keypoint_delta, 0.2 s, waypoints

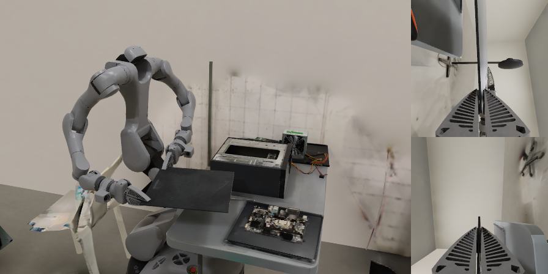R -234 733 1265, 84 0 -54, 1 100 0, 5. L -193 731 1554, -22 15 -96, -3 -99 -15, 10. Camera 884, 0 34 94, 100 0 0

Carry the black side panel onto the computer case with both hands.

R502490504507506512507497512 L507497511500502500499482496
